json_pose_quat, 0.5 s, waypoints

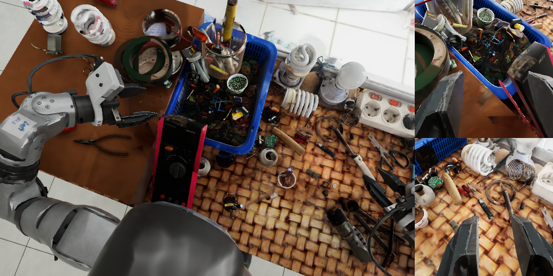R 286 -293 126, 61 63 -48, 71 -71 -2, 29. L 238 190 182, 59 -63 -51, -66 -74 15, 57. Camera 112 6 689, 20 8 -98, 38 -92 0
{"right": {"position": [0.286, -0.293, 0.126], "rotation": [0.205, -0.796, -0.323, -0.469], "gripper": 0.029}, "left": {"position": [0.238, 0.190, 0.182], "rotation": [0.238, 0.824, -0.275, 0.435], "gripper": 0.057}}

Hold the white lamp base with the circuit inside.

{"right": {"rotation": [0.205, -0.797, -0.322, -0.469], "gripper": 0.030}, "left": {"position": [0.254, 0.026, 0.191], "rotation": [0.335, 0.714, -0.475, 0.389], "gripper": 0.056}}
